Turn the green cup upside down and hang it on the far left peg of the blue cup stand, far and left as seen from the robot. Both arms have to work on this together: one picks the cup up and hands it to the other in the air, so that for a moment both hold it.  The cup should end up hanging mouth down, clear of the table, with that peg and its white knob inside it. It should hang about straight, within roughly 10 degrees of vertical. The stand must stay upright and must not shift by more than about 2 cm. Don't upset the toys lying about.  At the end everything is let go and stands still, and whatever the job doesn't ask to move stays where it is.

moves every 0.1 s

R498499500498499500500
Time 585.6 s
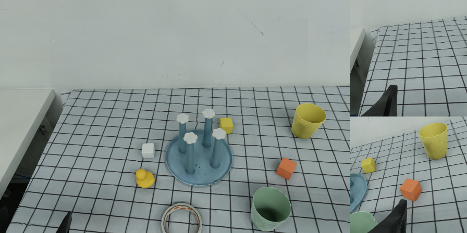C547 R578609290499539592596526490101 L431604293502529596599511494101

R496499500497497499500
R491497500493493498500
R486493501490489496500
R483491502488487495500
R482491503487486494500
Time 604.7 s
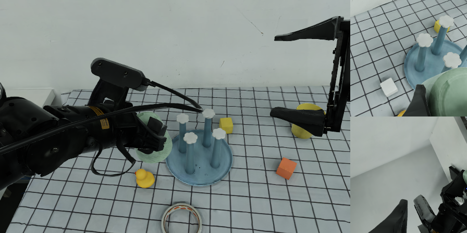C547 R530557322411522539505591458100 L479586326539566564586500449059

L499496501
L500498500
hold
hold
hold
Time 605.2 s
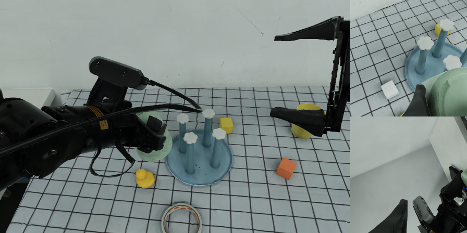C547 R530557322411522539505591458100 L479585327539565566586500449059

hold
L502501506499499501500
L505501512
L511502525496497502500
L516503534494495503500
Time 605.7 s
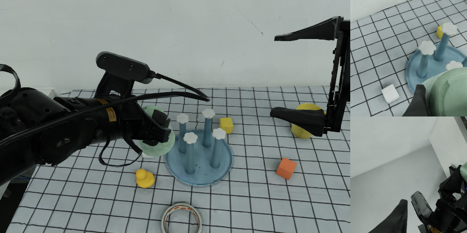C547 R530557322411522539505591458100 L481585331537566565587500451059

L514504532494495503500
L513506532494494503500
L514507534493494504500
L516506538493494504500
L517507539493494504500
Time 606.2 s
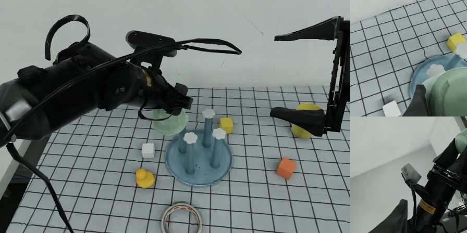C547 R530557322411522539505591458100 L488587346529572563591500458059

L517507539493495504500
L513507532494496503500
L511512527495497502500
L509516524496497502500
L506525517497498501500
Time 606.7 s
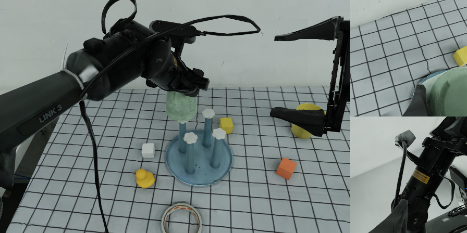C547 R530557322411522539505591458100 L494591358524576560592501461059

L502533509
L500538503
L498540501
L498530501
L498526501
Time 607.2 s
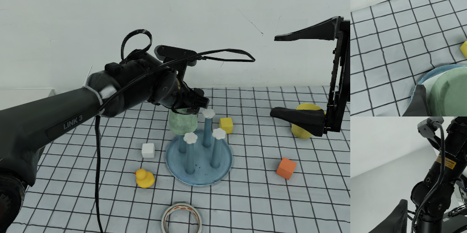C547 R530557322411522539505591458100 L495604359524577559593500462059

L499523500
L499523500
L499519500
L499517500
L499515499
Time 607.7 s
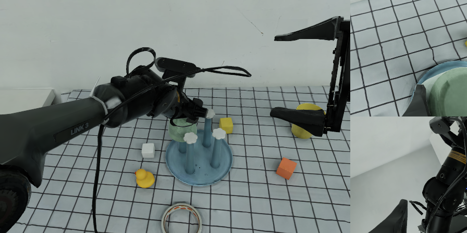C547 R530557322411522539505591458100 L494611359524577559593500463059

L500514499
L499514499
L500514499
L500514499
L500513499
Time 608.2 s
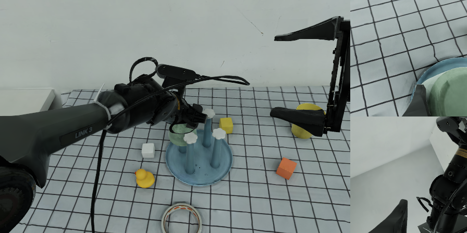C547 R530557322411522539505591458100 L494614358524577560593500463059

L499510500
L499507500
L499506500
L499506500
L499506500
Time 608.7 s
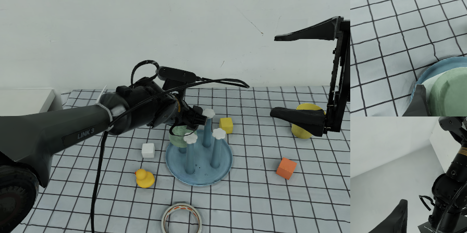C547 R530557322411522539505591458100 L494616358524577559593500462059

L499505500
L499503500
hold
hold
hold
L499500500500500500514
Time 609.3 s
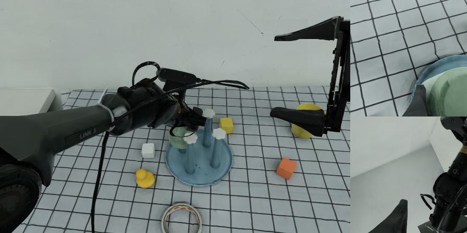C547 R530557322411522539505591458100 L494617358523577559593501462061

L499500500500500500512
L499500500500500500506
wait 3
L500495499
L499491498
L497480493
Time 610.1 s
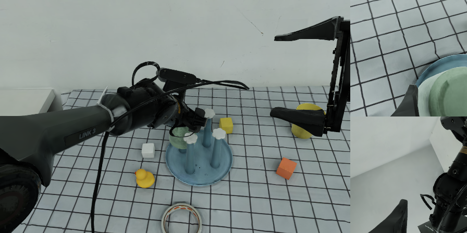C547 R530557322411522539505591458100 L494617358523577559593501462070

L495469488
L491461477
L488459467
L486463458499500500530
L484468454499500501530
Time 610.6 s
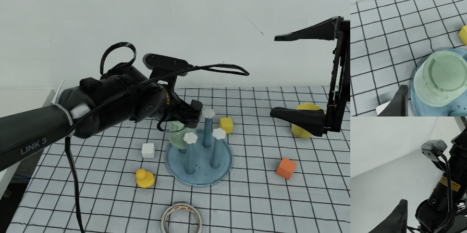C547 R530557322411522539505591458100 L489601348524576560593501462091

L487477463499500501516
L491484472
L495492485
L497497492
L498499496
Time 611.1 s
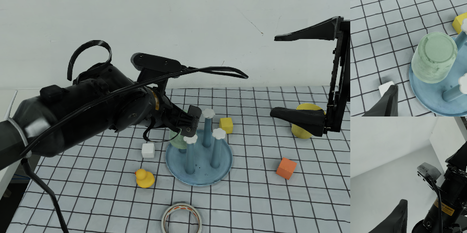C547 R530557322411522539505591458100 L487595340524577560593501462099

L499499496
L499498497
L499498497
L500499498
hold
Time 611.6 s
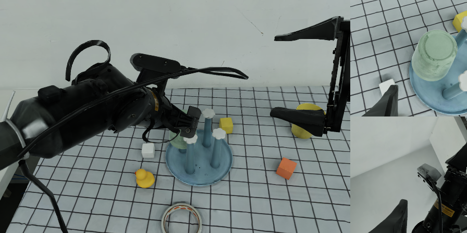C547 R530557322411522539505591458100 L486595339523577560593501463099

hold
hold
hold
hold
hold
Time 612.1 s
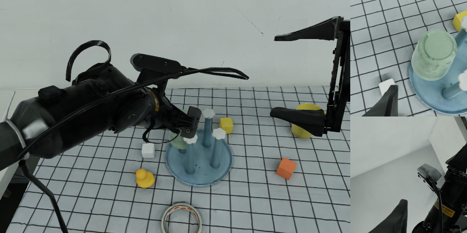C547 R530557322411522539505591458100 L486595339523577559593501463099

hold
hold
hold
hold
hold
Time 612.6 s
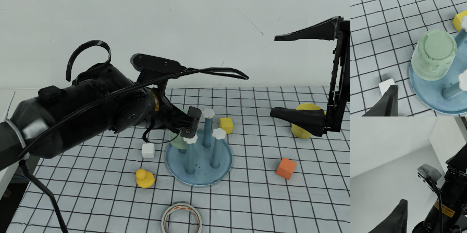C547 R530557322411522539505591458100 L486595339523577559593501463099

hold
hold
hold
